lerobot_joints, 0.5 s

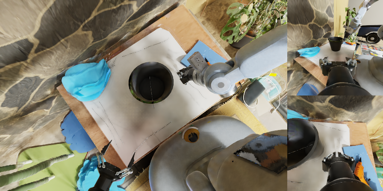R joints 3 54 -87 105 113 2 55, 393 -91 11, 40 8 -91, 17 -99 -1, 12. L joints 97 -13 -4 -95 -41 -39 21, 253 257 104, 49 -77 -42, -84 -54 0, 93. Camera 244 174 1008, 14 -9 -99, -53 -85 0
{"right_j1.pos": 3.4, "right_j2.pos": 53.5, "right_j3.pos": -86.7, "right_j4.pos": 104.6, "right_j5.pos": 113.1, "right_j6.pos": 1.9, "right_j7.pos": 55.0, "right_grip.pos": 12, "left_j1.pos": 96.7, "left_j2.pos": -13.1, "left_j3.pos": -4.1, "left_j4.pos": -95.5, "left_j5.pos": -40.6, "left_j6.pos": -38.7, "left_j7.pos": 21.0, "left_grip.pos": 90}

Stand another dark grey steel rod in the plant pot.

{"right_j1.pos": 4.4, "right_j2.pos": 52.8, "right_j3.pos": -86.5, "right_j4.pos": 106.4, "right_j5.pos": 113.9, "right_j6.pos": 1.3, "right_j7.pos": 56.4, "right_grip.pos": 0, "left_j1.pos": 96.7, "left_j2.pos": -13.1, "left_j3.pos": -4.1, "left_j4.pos": -95.5, "left_j5.pos": -40.6, "left_j6.pos": -38.7, "left_j7.pos": 21.0, "left_grip.pos": 90}
